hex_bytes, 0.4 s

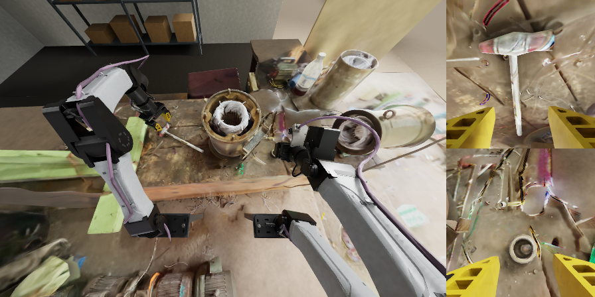R 251 466 229, 5 76 65, 100 0 -7, 49. L -294 482 371, 19 98 -6, 49 -4 87, 49. Camera 575, -1 90 44, 100 2 0

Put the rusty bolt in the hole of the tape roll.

7FD80280A7FD7F77FE77C81280D8127FD7F2800789
